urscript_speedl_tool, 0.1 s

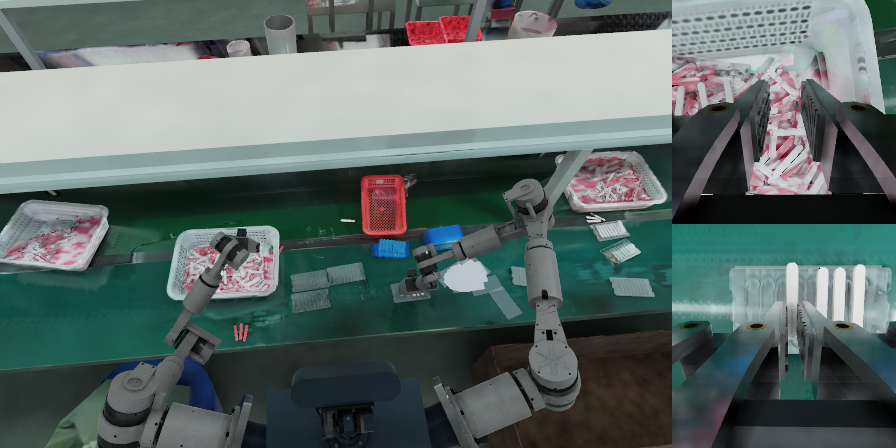R 223 1263 588, -3 94 33, 99 -1 12, 7. L -303 1165 698, 2 89 46, 100 1 -5, 21. Camera 1295, -1 83 56, 100 1 0

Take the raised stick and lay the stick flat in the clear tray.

speedl(in_tool([0.000, 0.000, 0.000, 0.00, 0.00, 0.00]), a=5) # right
rq_move(247) # right
speedl(in_tool([-0.026, -0.068, 0.020, 0.09, -0.06, -0.23]), a=5) # left
rq_move(185) # left
